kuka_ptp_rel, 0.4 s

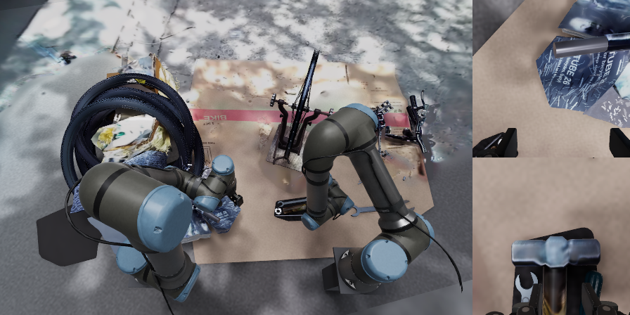R joints -54 -148 -140 16 81 112, 364 -336 94, 5 -18 -98, -97 -25 0, 41. L joints -113 -100 -141 -28 89 -164, 283 112 321, 0 0 -100, 64 77 0, 87. Camera -152 46 1423, 50 3 -86, 3 -100 -2

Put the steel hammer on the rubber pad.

R: PTP_REL {A1 -11.61, A2 19.65, A3 -8.04, A4 -6.73, A5 19.50, A6 -11.35}
R: GRIP(65.6)
L: GRIP(87.4)
